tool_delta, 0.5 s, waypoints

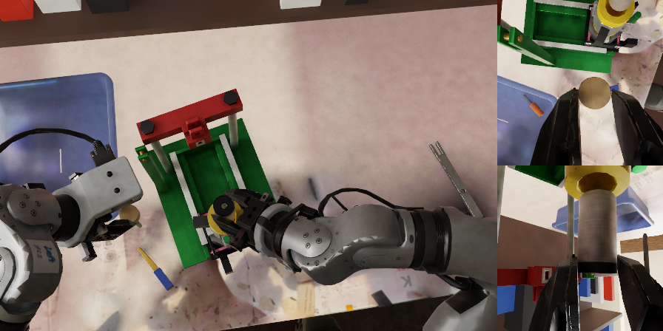R -31 706 146, -65 64 41, -54 0 -84, 28. L -153 674 129, 44 88 20, 46 -3 -89, 24. Camera 899, 0 96 27, 100 0 0

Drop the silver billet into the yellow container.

R506501506501503498472 L500500500500500500476
